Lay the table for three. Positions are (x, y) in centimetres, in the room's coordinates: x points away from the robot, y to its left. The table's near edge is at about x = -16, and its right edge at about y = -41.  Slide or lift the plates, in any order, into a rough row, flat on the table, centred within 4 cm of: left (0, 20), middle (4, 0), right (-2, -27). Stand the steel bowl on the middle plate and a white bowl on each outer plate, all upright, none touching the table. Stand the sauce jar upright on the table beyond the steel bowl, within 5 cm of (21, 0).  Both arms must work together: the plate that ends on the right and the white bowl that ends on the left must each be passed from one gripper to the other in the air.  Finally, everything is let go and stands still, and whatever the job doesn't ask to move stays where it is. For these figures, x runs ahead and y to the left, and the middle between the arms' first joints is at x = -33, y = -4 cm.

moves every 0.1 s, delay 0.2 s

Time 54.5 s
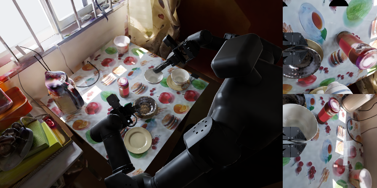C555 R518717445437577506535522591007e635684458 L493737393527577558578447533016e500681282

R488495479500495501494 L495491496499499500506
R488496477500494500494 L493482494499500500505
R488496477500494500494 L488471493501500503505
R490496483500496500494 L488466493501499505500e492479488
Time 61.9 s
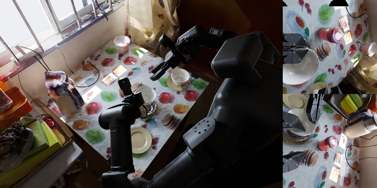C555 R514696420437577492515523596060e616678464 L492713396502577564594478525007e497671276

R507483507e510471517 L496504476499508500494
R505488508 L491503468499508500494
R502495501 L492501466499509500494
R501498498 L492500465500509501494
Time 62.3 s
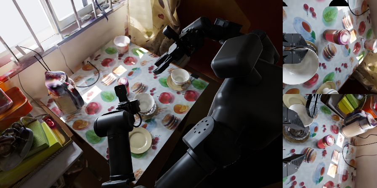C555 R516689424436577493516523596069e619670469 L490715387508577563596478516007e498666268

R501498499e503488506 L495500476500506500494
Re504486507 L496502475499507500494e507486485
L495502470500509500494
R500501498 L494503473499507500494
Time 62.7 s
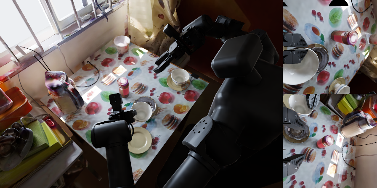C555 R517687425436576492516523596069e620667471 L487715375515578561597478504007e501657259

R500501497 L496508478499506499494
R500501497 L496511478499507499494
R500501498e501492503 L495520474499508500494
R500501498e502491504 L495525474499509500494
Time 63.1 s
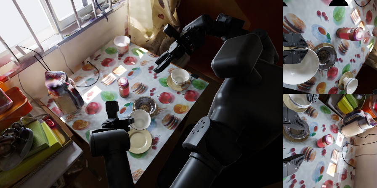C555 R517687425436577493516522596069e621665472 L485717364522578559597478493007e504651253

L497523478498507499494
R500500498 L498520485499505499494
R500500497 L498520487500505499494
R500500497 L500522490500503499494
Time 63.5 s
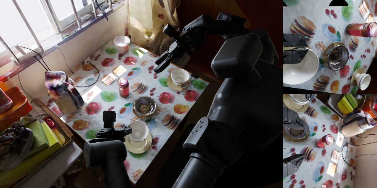C555 R517687425436577493516523596069e621663472 L483725355528579555596479482007e506649252

R500501498 L501521495
R500501498e501494502 L502516498
R501501498e501493503 L501511500
L500505501500500500514
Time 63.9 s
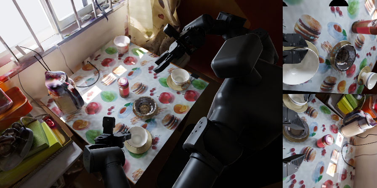C555 R517687425436577492516523596069e621663472 L483733352531579554595478478007e506652252

R500501498 L501502500499500500514
R500501497 L501499499499500499518
R500500497 L500496500500501500512
R500500497 L498487499500500500513
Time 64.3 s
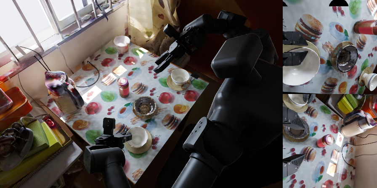C555 R517687425436577493516522596069e622661473 L483735352531579553595478478017e506653252

R500500497 L496479498500500500509
R500501497 L492471495500500501537
R500501498 L492469493500500501533
Re500495502 L492473494500500501524
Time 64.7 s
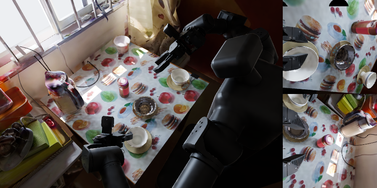C555 R517687425436577493516523596069e622661473 L482729351531579553595477478035e506650252

Re501494502 L494479494500500500515
L495484494500500500508
L495487494500500500505
L496489496
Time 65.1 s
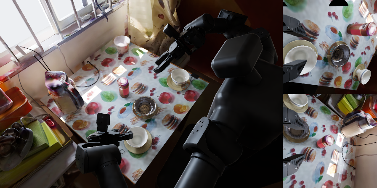C555 R517687425436577492516523596069e622660474 L479719348531579553595477478066e507644250

L496490497
L497493498
L497495497
L498495497
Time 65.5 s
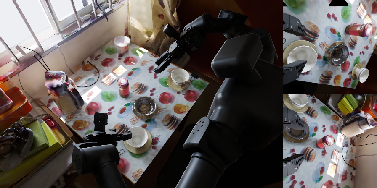C555 R517688425436577492516523596069e622660474 L478714347531579553595477478069e507641249

L497495497
L498495498
L498494497
L498496498
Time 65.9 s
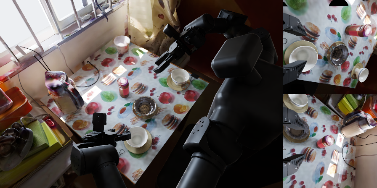C555 R517688425436577492516523596069e622660474 L478713346531579553595477478069e508640249

L499498500
hold
hold
hold
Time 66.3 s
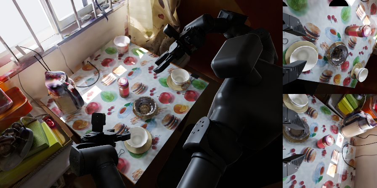C555 R517688425436577492516523596069e622660474 L477711345531579553595477478069e508639249

hold
hold
hold
hold
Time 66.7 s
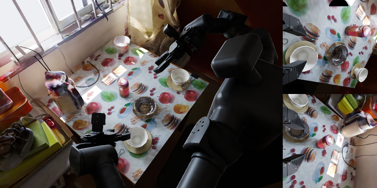C555 R517688425436577492516523596069e622660474 L477711345531579553595477478069e508639249

hold
hold
hold
hold
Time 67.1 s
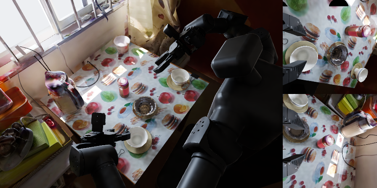C555 R517688425436577492516523596069e622660474 L477711345531579553595477478069e508639249

hold
hold
hold
hold
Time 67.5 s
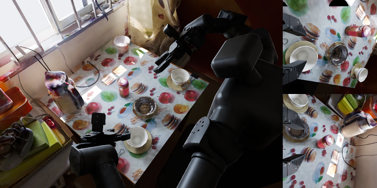C555 R517688425436577492516523596069e622660474 L477711345531579553595477478069e508639249

done
